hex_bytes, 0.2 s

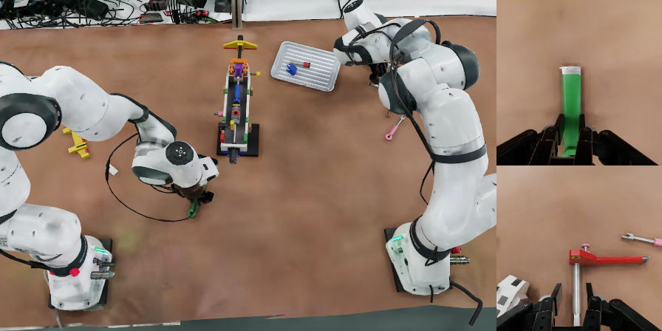R 527 1177 921, 53 81 -22, -40 1 -92, 36. L -172 1205 444, 0 100 1, 96 0 -28, 23. Camera 1221, 0 90 43, 100 0 0

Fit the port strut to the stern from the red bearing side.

80080187B8008008009528118067FC800800800FFF
